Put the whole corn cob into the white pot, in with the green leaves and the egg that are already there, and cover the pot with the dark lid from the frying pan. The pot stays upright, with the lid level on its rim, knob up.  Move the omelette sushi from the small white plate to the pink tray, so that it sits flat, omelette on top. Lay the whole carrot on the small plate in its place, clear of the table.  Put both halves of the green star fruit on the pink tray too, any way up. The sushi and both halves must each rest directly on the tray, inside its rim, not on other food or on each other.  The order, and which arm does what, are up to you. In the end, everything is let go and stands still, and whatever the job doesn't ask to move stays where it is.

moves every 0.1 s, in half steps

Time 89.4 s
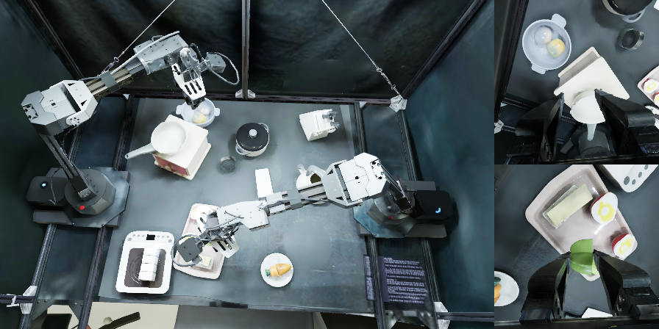C566 R483738301477597500439485578029 L466707398501600500549500413042

R497500490
R499500488
R499502488
R497498490
R497498488
R497500490
R497500490
R497500490
R499502488
R499502488
R497500490
R497500490
R497502490
R498500492
R497500490
R497498490
R497518488
R494534485
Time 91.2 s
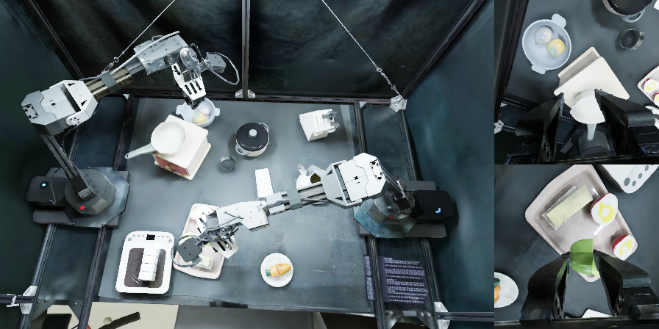C566 R483739301476597500439485578029 L466707398501600500549500413042

R496550485
R500558485
R503560487
R505562488
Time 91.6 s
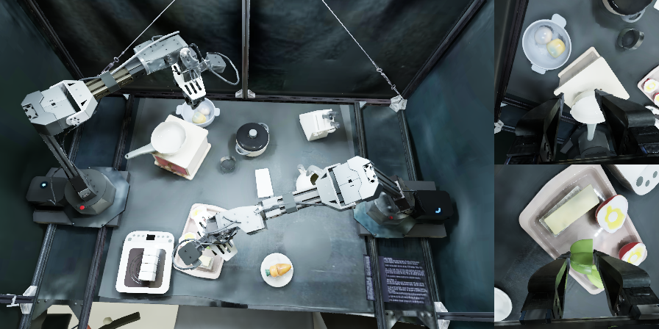C566 R482747300476597500438485577029 L466707398501600500549500413042

R504552491
R506544490
R504528491
R506518490
